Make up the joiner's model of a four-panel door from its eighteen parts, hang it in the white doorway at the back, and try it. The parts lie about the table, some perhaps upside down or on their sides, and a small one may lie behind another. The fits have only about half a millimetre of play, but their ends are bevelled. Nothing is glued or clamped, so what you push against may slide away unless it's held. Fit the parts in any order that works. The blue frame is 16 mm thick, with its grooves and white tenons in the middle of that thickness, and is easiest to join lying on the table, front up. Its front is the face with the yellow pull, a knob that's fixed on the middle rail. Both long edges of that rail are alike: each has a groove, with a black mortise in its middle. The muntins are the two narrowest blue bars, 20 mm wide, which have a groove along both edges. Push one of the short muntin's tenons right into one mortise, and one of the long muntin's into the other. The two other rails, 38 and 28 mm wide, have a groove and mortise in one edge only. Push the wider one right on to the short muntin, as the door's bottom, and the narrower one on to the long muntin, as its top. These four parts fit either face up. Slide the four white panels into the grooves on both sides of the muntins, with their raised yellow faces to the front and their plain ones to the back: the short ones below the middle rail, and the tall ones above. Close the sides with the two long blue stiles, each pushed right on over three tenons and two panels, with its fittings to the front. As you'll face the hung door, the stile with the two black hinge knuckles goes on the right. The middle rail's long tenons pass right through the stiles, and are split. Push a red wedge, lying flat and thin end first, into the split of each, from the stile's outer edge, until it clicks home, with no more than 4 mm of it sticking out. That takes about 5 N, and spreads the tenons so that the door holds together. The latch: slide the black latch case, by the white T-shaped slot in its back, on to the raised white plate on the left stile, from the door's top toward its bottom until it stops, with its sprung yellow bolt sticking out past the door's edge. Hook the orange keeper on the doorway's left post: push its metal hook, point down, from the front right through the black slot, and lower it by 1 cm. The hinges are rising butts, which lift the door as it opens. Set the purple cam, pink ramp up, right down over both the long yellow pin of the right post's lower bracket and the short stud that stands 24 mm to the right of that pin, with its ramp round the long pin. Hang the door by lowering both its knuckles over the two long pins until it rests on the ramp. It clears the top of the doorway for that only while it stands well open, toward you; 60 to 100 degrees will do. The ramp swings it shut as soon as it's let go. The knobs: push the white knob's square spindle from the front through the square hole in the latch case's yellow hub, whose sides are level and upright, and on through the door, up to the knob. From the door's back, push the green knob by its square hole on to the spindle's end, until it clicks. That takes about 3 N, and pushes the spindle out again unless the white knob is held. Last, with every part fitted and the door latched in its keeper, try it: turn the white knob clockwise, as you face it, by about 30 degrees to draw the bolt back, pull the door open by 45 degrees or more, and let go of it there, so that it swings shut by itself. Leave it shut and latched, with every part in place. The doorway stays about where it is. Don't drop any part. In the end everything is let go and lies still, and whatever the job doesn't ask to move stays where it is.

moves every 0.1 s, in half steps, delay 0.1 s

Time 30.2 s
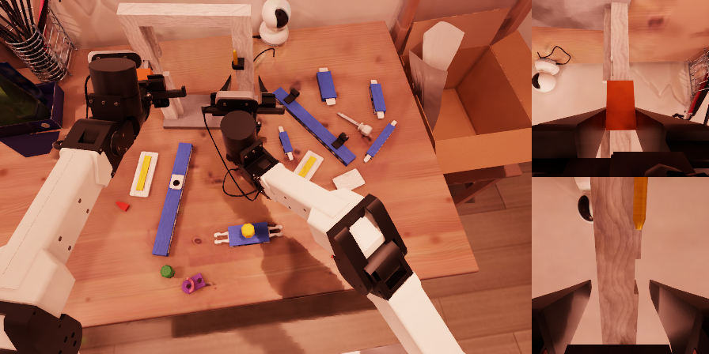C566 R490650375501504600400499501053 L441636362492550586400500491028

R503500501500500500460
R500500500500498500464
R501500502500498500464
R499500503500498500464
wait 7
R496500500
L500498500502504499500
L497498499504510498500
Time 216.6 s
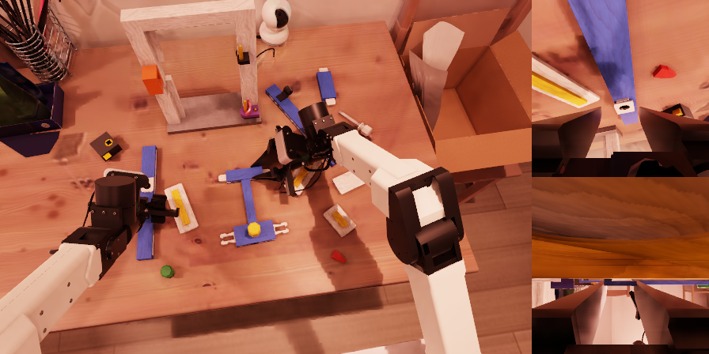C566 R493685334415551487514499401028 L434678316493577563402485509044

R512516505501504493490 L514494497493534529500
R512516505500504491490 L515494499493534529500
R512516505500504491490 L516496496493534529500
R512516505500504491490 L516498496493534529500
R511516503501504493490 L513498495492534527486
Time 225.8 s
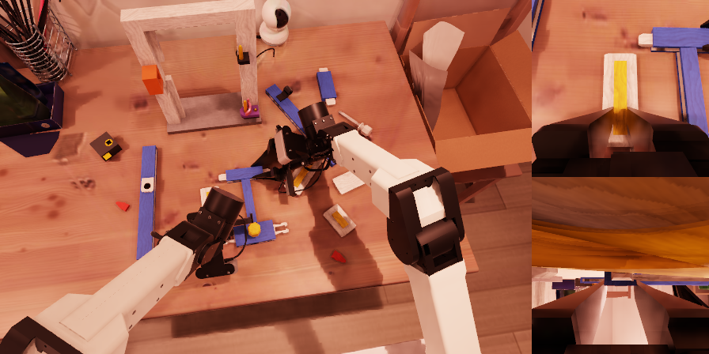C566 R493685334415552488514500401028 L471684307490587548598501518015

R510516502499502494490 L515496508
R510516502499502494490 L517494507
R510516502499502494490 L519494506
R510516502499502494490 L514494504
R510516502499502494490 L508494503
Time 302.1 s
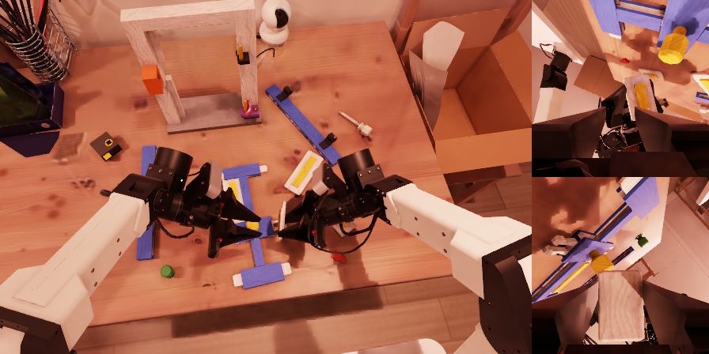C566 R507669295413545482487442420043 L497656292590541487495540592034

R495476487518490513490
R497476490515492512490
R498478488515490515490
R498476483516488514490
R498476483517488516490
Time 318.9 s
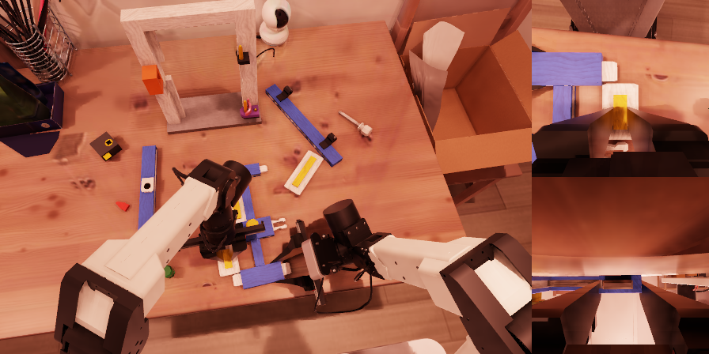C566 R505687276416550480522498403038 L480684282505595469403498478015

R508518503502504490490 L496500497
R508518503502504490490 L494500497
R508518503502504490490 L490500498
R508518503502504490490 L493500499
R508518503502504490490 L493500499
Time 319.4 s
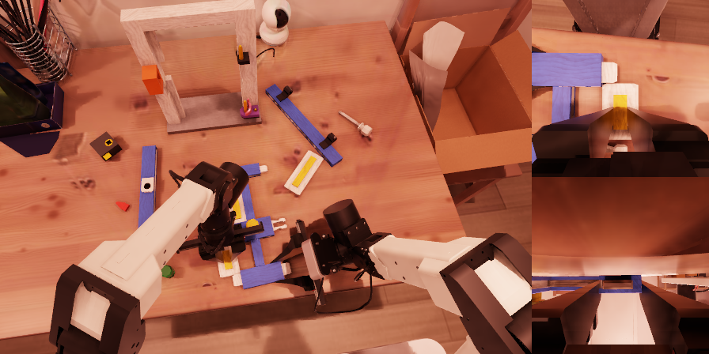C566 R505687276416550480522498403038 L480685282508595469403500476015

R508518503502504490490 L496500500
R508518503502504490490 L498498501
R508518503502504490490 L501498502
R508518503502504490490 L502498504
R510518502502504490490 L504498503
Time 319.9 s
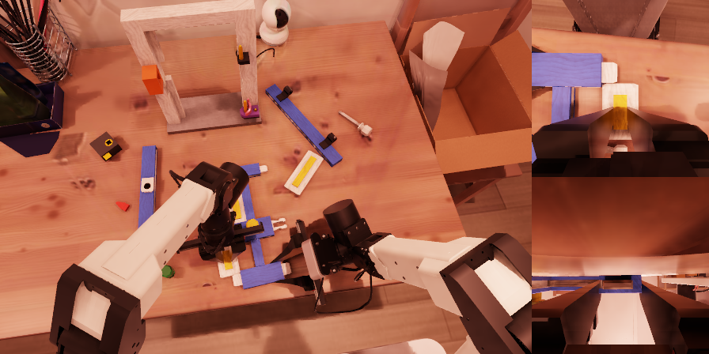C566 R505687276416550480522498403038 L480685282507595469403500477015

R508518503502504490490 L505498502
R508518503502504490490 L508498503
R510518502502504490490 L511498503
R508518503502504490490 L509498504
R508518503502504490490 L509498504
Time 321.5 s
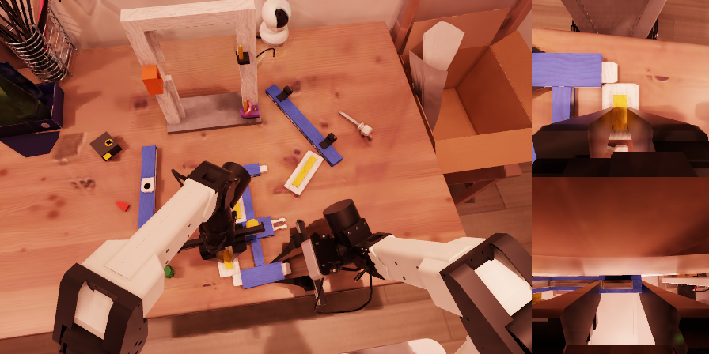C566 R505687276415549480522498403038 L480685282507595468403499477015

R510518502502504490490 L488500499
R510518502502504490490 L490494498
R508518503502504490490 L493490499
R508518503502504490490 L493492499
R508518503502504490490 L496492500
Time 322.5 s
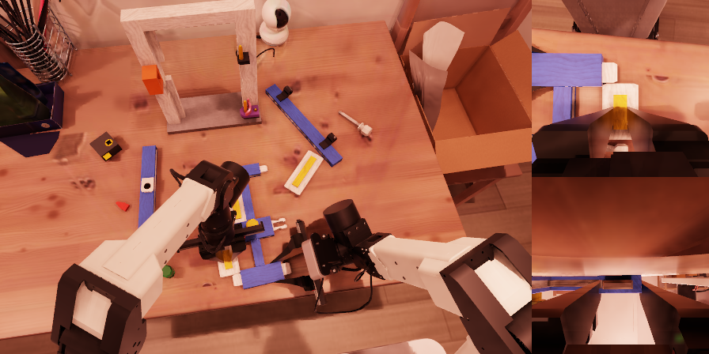C566 R505687276415549480522499403038 L480685282507595468403499477015

R508518503502504490490 L508496503
R508518503502504490490 L508496503
R508518503502504490490 L508496503
R508518503502504490490 L508496503
R508518503502504490490 L507496501
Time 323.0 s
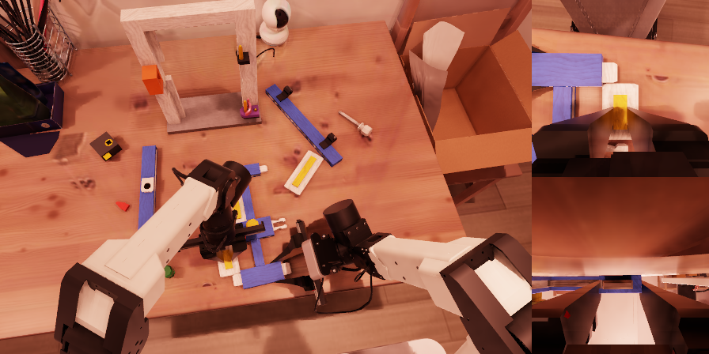C566 R505687276415549480522498403038 L480685282506595468403498477015

R508518503502504490490 L508496503
R508518503502504490490 L508496503
R508518503502504490490 L508496503
R508518503502504490490 L508496503
R508518503502504490490 L503496501
R508518503502504490490 L496496500
R508518503502504490490 L493496499
R508518503502504490490 L490496498
R508518503502504490490 L487496498
R508518503502504490490 L488496499
R508518503502504490490 L488496499
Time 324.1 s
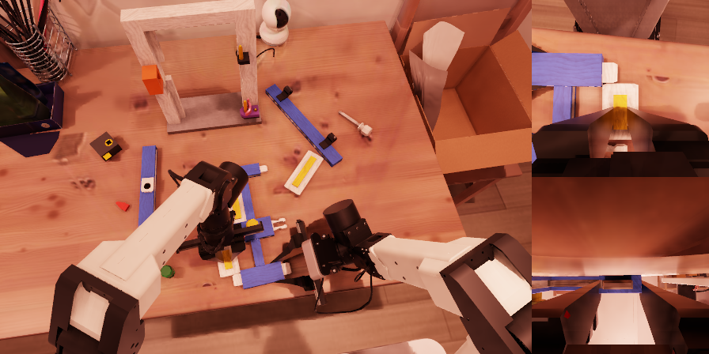C566 R505687276415549480522498403038 L480685282508595469403500476015

R508518503502504490490 L488494499
R508518503502504490490 L488494499
R508518503502504490490 L488494499
R508518503502504490490 L490496498
R508518503502504490490 L486500499498502505490
R508518503502504490490 L485500497497502508490
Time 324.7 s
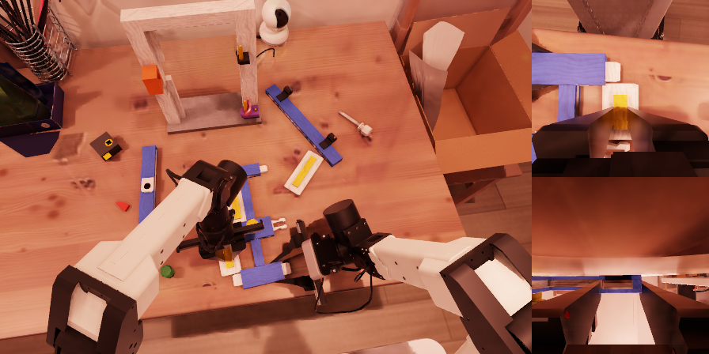C566 R505687276415549480522498403038 L481684282511595469403503476015

R508518503502504490490 L486500496497500508490
R508518503502504490490 L491504496
R508518503502504490490 L495504498
R508518503502504490490 L495504498
R508518503502504490490
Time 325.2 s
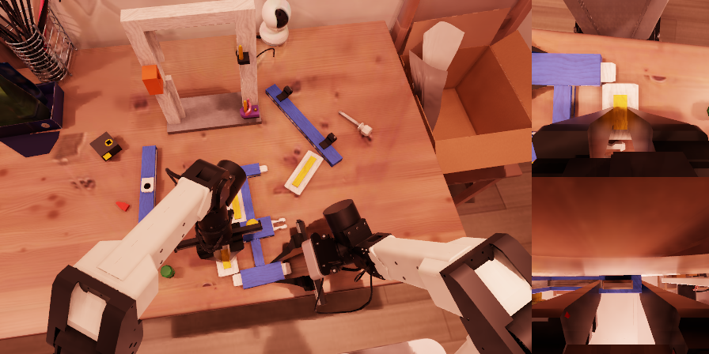C566 R505687276415549480522499403038 L479684282508594468403500476015

R508518503502504490490
R508518503502504490490
R508518503502504490490
R508518503502504490490 L503500501
R508518503502504490490 L507500501
R508518503502504490490 L507500501
R508518503502504490490 L509498500
R508518503502504490490 L509498500
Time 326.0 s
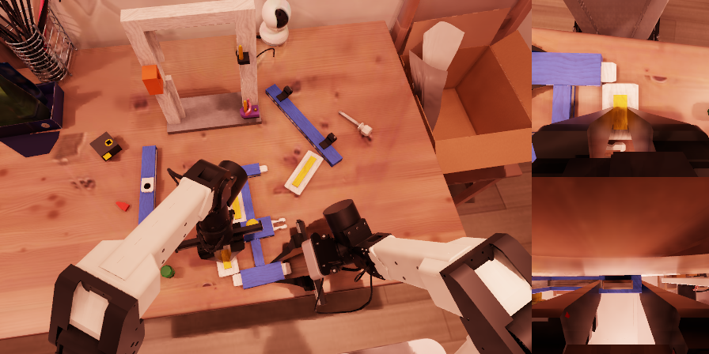C566 R505687276415549480522499403038 L480684282508594468403500475015

R508518503502504490490 L510500502
R508518503502504490490 L512500501
R508518503502504490490 L512500501
R508518503502504490490 L509498500
R508518503502504490490 L504500498
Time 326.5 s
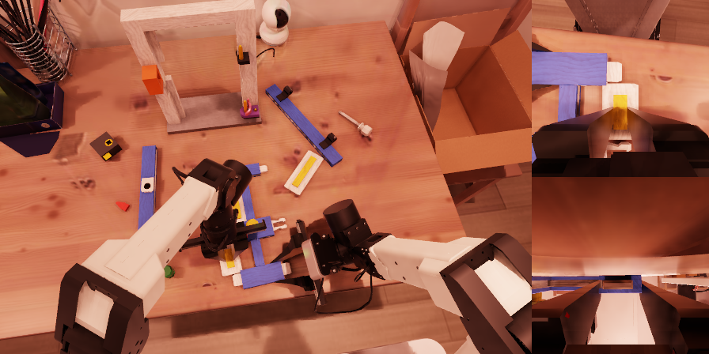C566 R505687276415549480522499403038 L481684282507595468403499476015

R508518503502504490490 L502500499
R508518503502504490490
R508518503502504490490
R508518503502504490490
R508518503502504490490
R508518503502504490490
R508518503502504490490 L507500501502502499509
R508518503502504490490 L513500502
R508518503502504490490 L513500502
R508518503502504490490 L514500504
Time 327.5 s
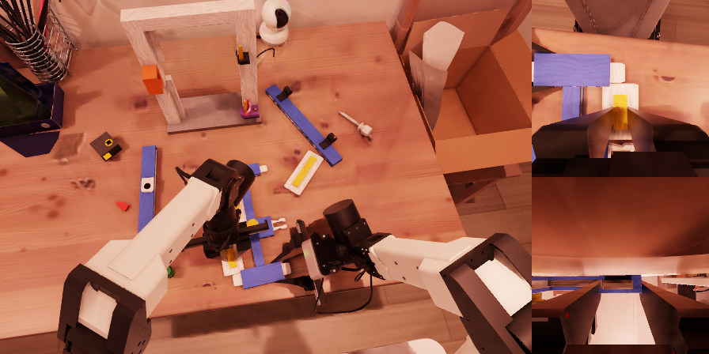C566 R505687276415549480522499403038 L483684282507595469403499477016

R508518503500504491490 L514500504
R508518503502504490490 L513500502
R508518503502504490490 L512498501
R508518503502504490490 L514498501
R508518503502504490490 L512500501
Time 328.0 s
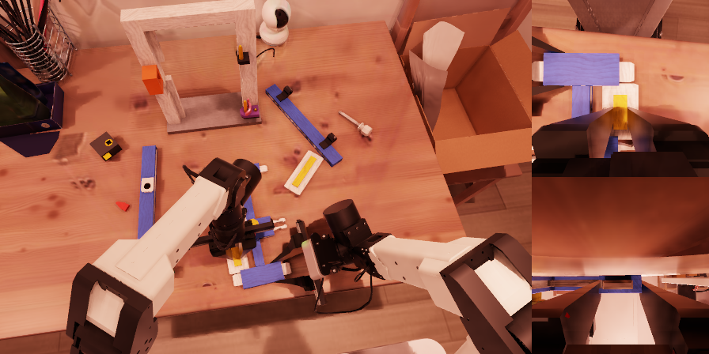C566 R505687276415549480522499403038 L485684283507595469403500477016

R508518503502504490490 L512500501
R508518503502504490490 L514498501
R508518503502504490490 L513498502
R508518503502504490490 L513500500
R508518503502504490490 L514500501
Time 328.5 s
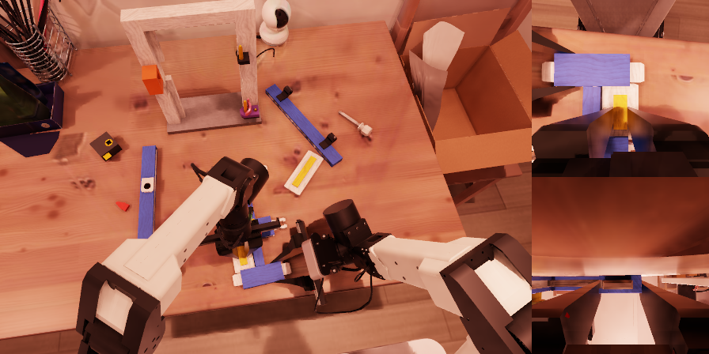C566 R505687276415549480522499403038 L488684284507595469403500477016

R508518503502504490490 L512500501
R508518503502504490490 L506500499
R508518503502504490490
R508518503502504490490
R508518503502504490490
R508518503500504491490
R508518503502504490490
R508518503502504490490
R508518503502504490490
R504508503500502496490
R499500503500500500490
R500500504 L501500502
R498500505 L499500503
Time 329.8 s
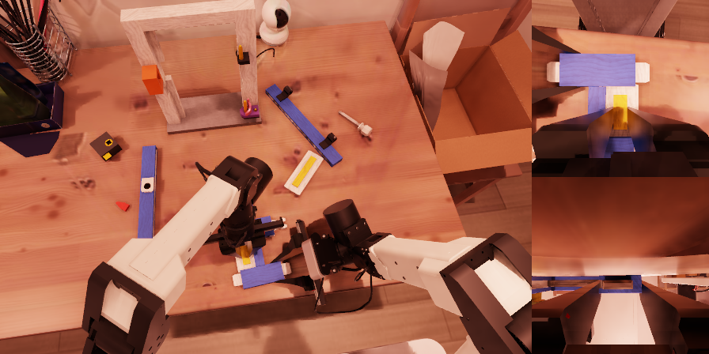C566 R505687276415549480522498403038 L490684284507595469403499477016

R499500507 L499498503499498498514
R499502507 L499500503499498498508
R499502507 L496500505
R499502507 L494502505
R498502510 L494492505
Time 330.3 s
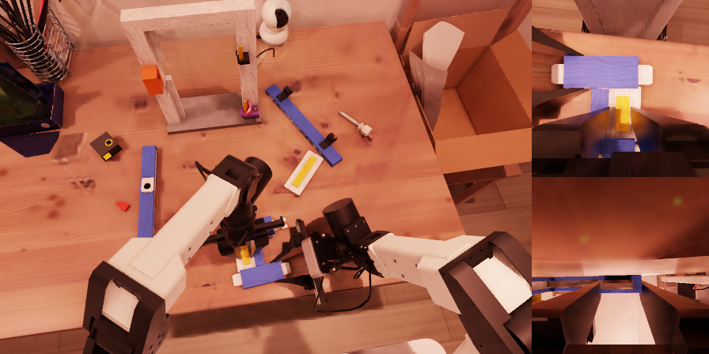C566 R505687276415549479523497403038 L490684284509594468403501476024

R499502512 L494484505
R499502512 L493476504
R500502513 L494474501
R500502513 L493474499
R499502512 L491476500
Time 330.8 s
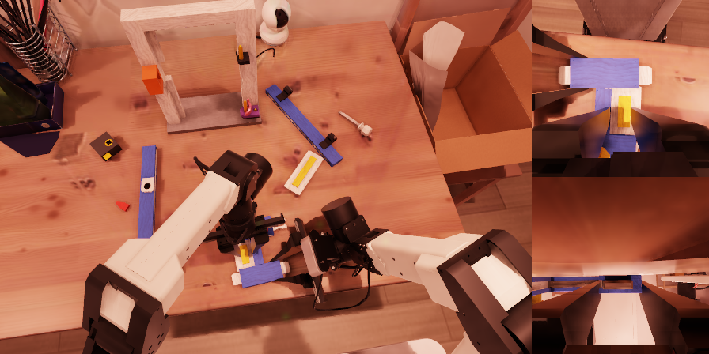C566 R504687277416549478523497403038 L491680284509594468403501476024

R499502512 L492480502
R501502511 L493480504
R502502512 L492482502
R501502511 L492484502
R500502509 L491490500
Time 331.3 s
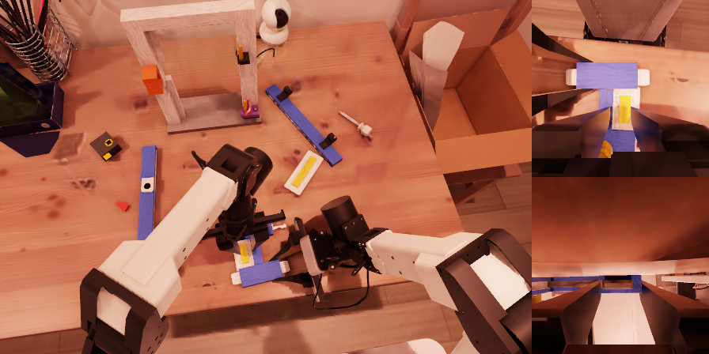C566 R504687277416549478523497403038 L491676285509594469403501476024

R499502507 L491496500
R499502507 L491500500
R500502504 L494498501
L494498501
L494500501
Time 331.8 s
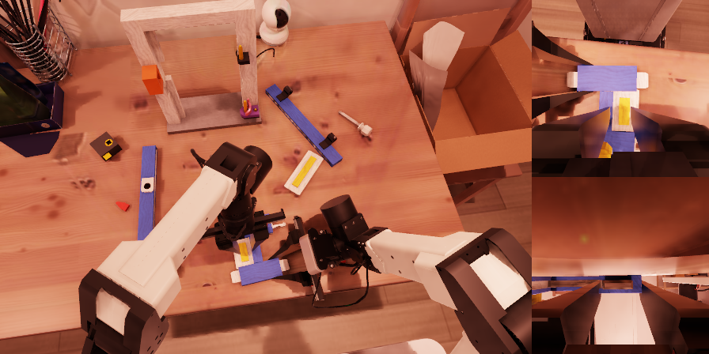C566 R504687278416549479523498403038 L490675285509594468403501475024

L494500501
L496500500
hold
hold
hold
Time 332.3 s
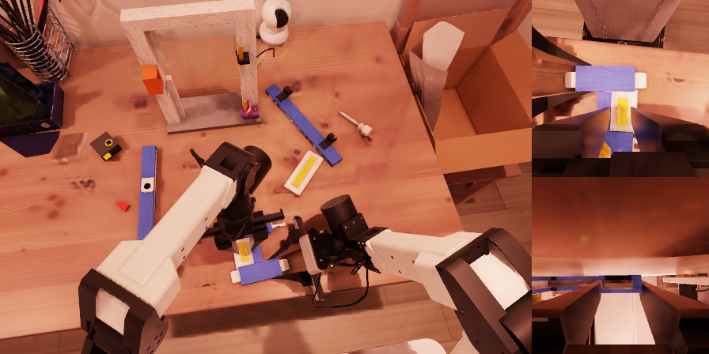C566 R504687278416549479523498403038 L490675285508594468403500476024

hold
R500500500
R501498497
R501498497500500500516
R502498499500500500516
R501498497498500501514
R496490488494496505500
R496490488494496505500
R496490488495496507500
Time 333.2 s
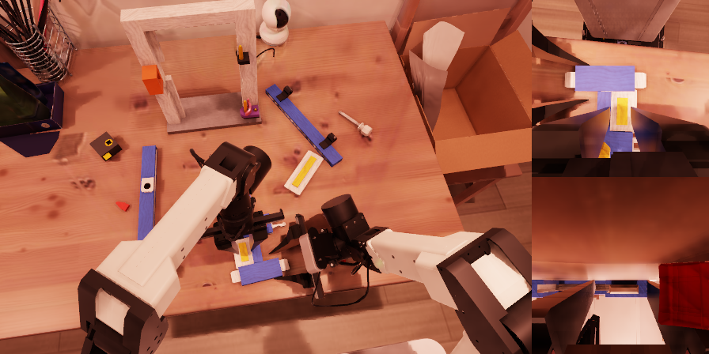C566 R505688280417552482521499402052 L490675285508594468403500476024

R497490490496496505500
R505466493496496505500 L483492520508502498500
R513444495496498505500 L466482538515504494500
R502434517498498510500 L455476551523504492500
R486440534500498513500 L446474556526504493500
R482450534499498514500 L454478549524504494500
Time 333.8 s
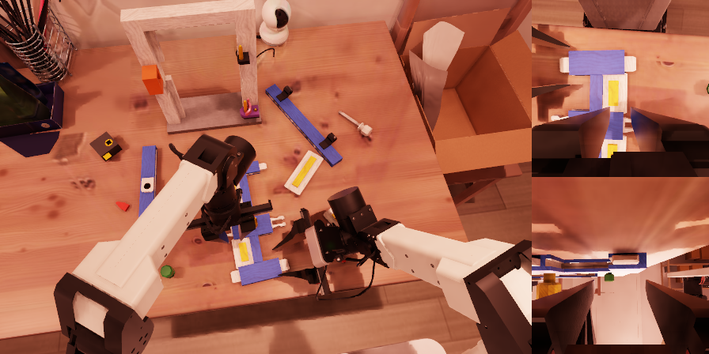C566 R506680282416550481520498402052 L483671291511597477403505477024

R477460537497498515500 L456478546523506497500
R470468543496498514500 L452476546524506499500
R466468547497498515500 L442472549526506498500
R475476529497498511500 L464482535519504497500
R479480525497498511486 L461492534518504500525
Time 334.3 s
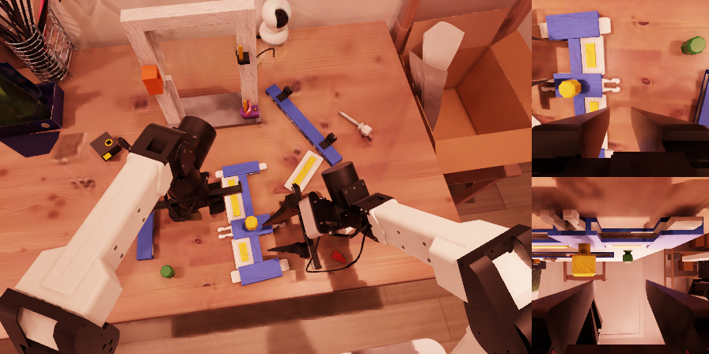C566 R500673293412543481520499402052 L470665301512599494402511481024

R476482528496498514486 L452498537519504501525
R473480535497498515491 L437496547522504504514
R483482523498498510500 L458496536517502502500
R484492513499496507500 L459510530514504504500
R483502507499496507500 L457522530511506503500
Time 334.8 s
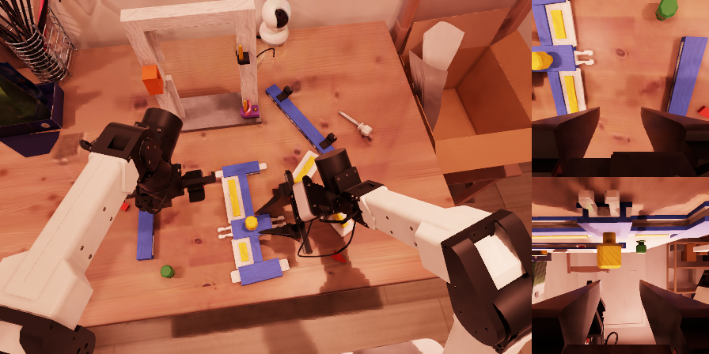C566 R496671299409538481520498402039 L458665307509599505402510484048

R481508508497496508500 L441528538513504507500
R482500505499498507500 L455518530512502505500
R489494501501498506500 L456520528510502506500
R493490499501498506500 L453524527510504506500
R496492497 L445524529512504505500
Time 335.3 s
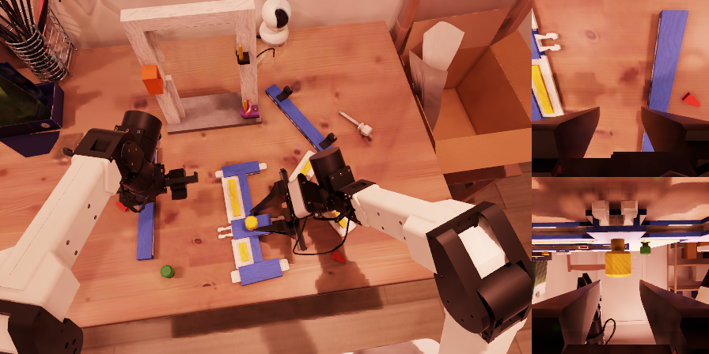C566 R494673301409536481520498402039 L447670312505599511401506487048

R496494497 L448524525510502506500
R497494495 L459520521510502506500
R498496496 L474516518507502505500
R499496498 L477512517506502503500
R497498499 L482510514505502502500
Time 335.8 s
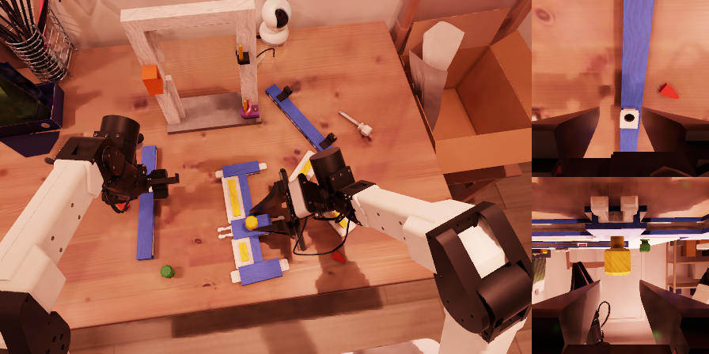C566 R493673301408534480521498402039 L436675315500599516401502488048

L488512511
L492514511
L494516510504500500500
L493516508
L492514511
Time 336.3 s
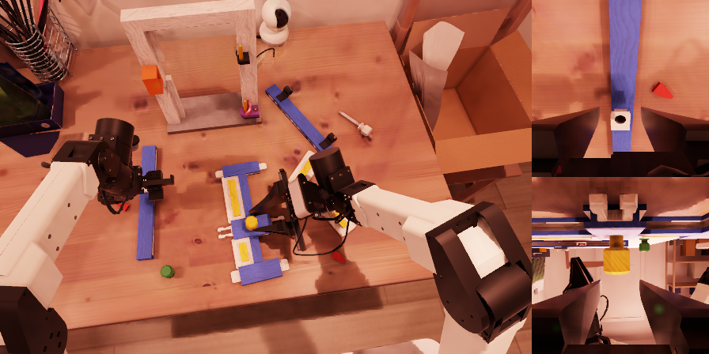C566 R493673300408534480521498402039 L433678316499599516401501489048

L493510513505500502500
L498506510
L502504508
L502502508
L502500508
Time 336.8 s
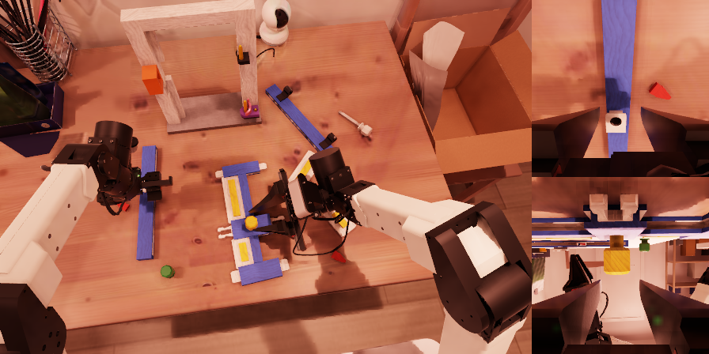C566 R493673300408534480521498402039 L432679316498598517401500488048

L502500508
L503500505
L502500504
hold
hold
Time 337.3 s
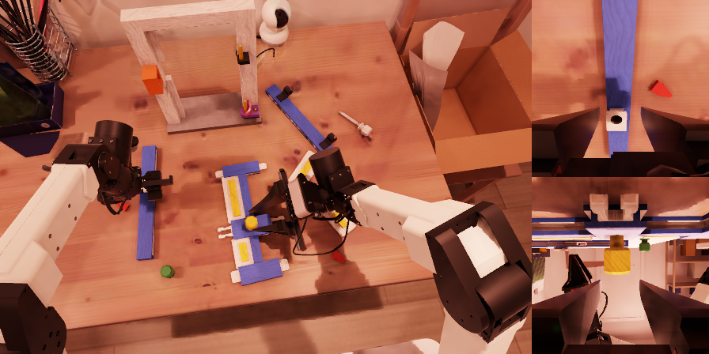C566 R493673300408534480521498402039 L432679317498598519401500489048

hold
R498510501 L501514502
R494520501500502500500 L502526504
R491524500 L501530502
R493522499 L501528502
R494522501 L501522502
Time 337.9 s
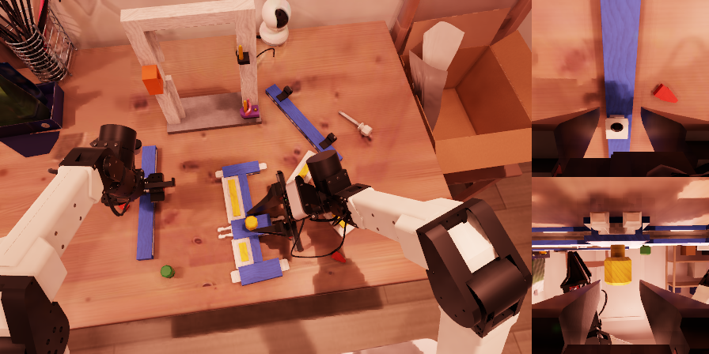C566 R492675300408533480521498402039 L432683318498598519401500489048

R496522500 L500520500
R496520500 L500514500
R498516501 L500512500
R501510502500502496461 L498506501500500500460
R501508502500502496461 L500504500499500498460
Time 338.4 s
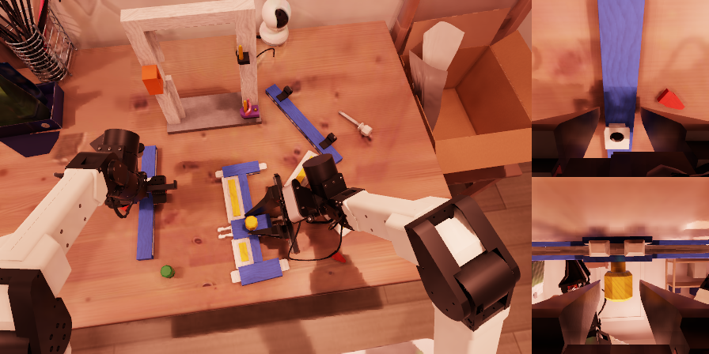C566 R491678300408533480521498402032 L432687318498598519401500489041

R503506501501502497475 L499502498497500499466
R503506501501502497475 L497500499498500501470
R501506502501502497475 L498500496498500501470
R503506501 L498500496500500500470
R504514503501504493490
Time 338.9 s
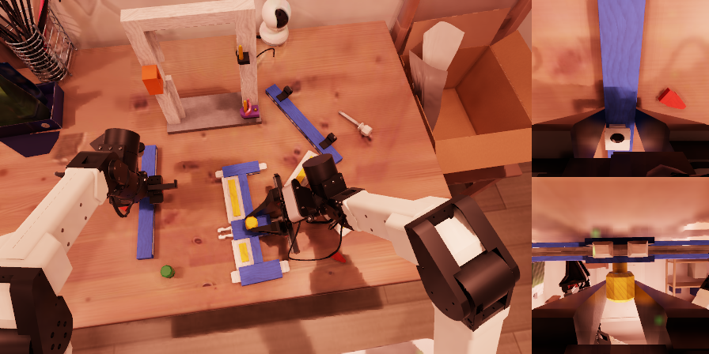C566 R491679300408533480521498402026 L432687318498598519401500489032

R505520506502506490490
R506524508501508488490
R507528510502510487490
R508534511501512486490
R510540515501514481490
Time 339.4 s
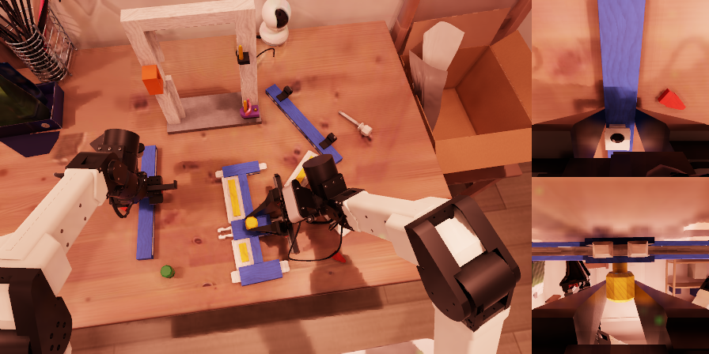C566 R491678300408533480521499402026 L432687318499598519401501489032

R510540515501514481490
R510540515501512481490
R510540515501512481490
R510540515501512481490
R510540515500512482490
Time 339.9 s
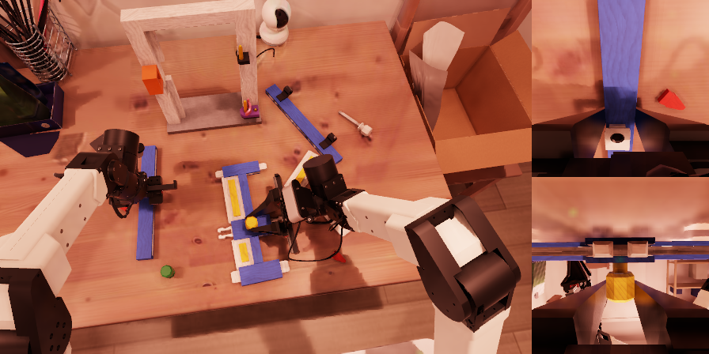C566 R491679300408533481520498402026 L432687318499598519401501489032

R510540515500512482490
R509540513501512481490
R509540513501512481490
R510540515501512481490
R511540512500512482490 L500476500
R512540510498512483490 L500452500
R512540510500512482490 L512430498
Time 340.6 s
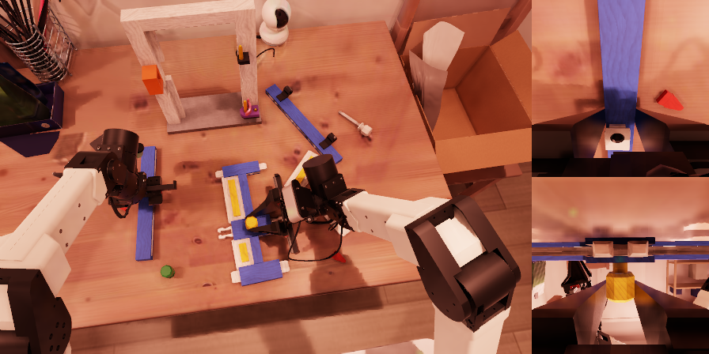C566 R491679300408533481520499402026 L432686317499598518401500489032

R512540510500512482490 L523422497
R512540510498510483490 L524440494
R512540510498510483490 L540462486500496500490
R512540510498510483490 L555472480500494500490
R512540510498512483490 L570472479500494500490
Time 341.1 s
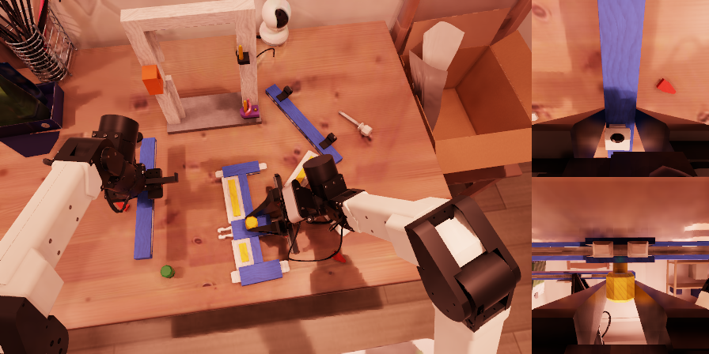C566 R491679300408533481520499402026 L438673315499598518401501489032

R512540510498512483490 L569484477502492499490
R512540510498510483490 L565498473503490501490
R512540510498510483490 L563504474503492501490
R512538510498510483490 L562514476505492502490
R512538510498512483490 L558526476507492501490
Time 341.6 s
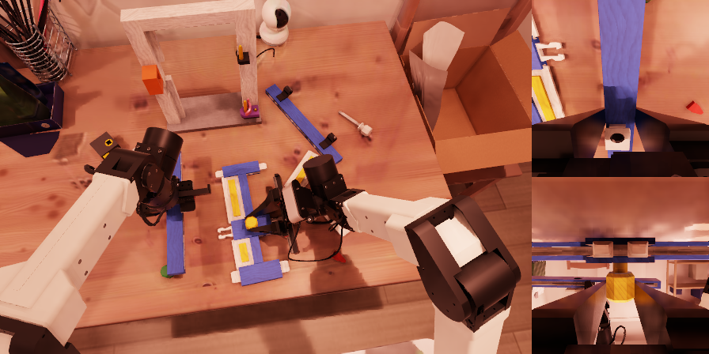C566 R490679300408533481520499402026 L454672307498599515401500485032

R512540510498512483490 L550528478507492501490
R512540510498512483490 L540530486506492499490
R512540510498510483490 L529530491507492501490
R512540510498510483490 L522528495507494501490
R512538510498510483490 L514524501507498501490
